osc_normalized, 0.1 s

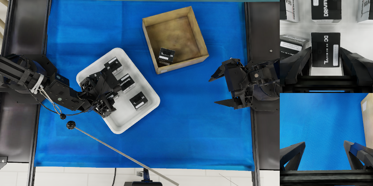R -55 -226 163, -12 56 -82, 98 22 1, 69. L -60 151 52, 26 -31 -91, -79 -61 -2, 47. Camera -199 18 877, 18 1 -98, 3 -100 -1

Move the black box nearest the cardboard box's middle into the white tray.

[0.000, 0.000, 0.000, 0.000, 0.000, 0.000, -0.99, 0.000, 0.000, 0.000, 0.000, 0.000, 0.000, -0.83]
